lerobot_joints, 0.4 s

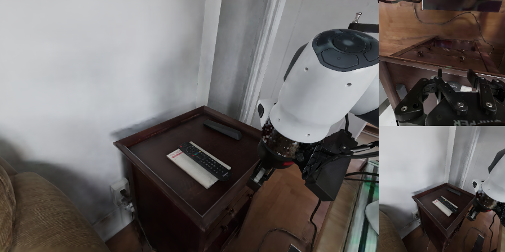R joints -20 4 39 -167 -78 158 91, 274 93 334, 17 -27 -95, -4 96 -28, 57. Camera 181 465 675, 59 -62 -52, -70 -72 7
{"j1.pos": -20.0, "j2.pos": 4.3, "j3.pos": 38.9, "j4.pos": -166.8, "j5.pos": -78.2, "j6.pos": 158.1, "j7.pos": 90.9, "grip.pos": 65}

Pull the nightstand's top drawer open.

{"j1.pos": -15.6, "j2.pos": 26.6, "j3.pos": 33.3, "j4.pos": -158.8, "j5.pos": -111.3, "j6.pos": 145.2, "j7.pos": 121.2, "grip.pos": 60}
